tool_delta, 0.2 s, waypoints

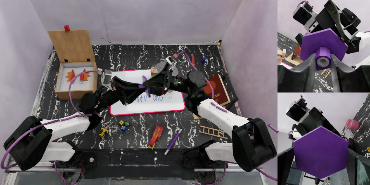R 32 623 400, -97 -9 20, -2 94 33, 89. L 11 626 393, 84 -37 40, 22 -44 -87, 26. Camera 930, 1 86 51, 100 -1 0

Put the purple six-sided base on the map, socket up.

R500500500500500500502 L502502500499501500474
